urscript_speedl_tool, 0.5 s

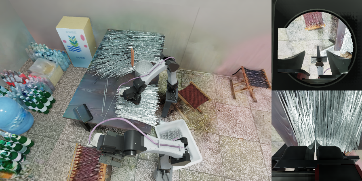R 3 1037 589, -24 97 6, 24 0 97, 2. L -98 788 176, -47 87 12, 22 -2 98, 87. Camera 1594, 0 82 57, 100 0 0

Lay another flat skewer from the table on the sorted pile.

speedl(in_tool([-0.009, 0.016, 0.030, 0.00, 0.00, 0.00]), a=5) # right
rq_move(255) # right
speedl(in_tool([0.000, 0.000, 0.000, 0.00, 0.00, 0.00]), a=5) # left
rq_move(0) # left
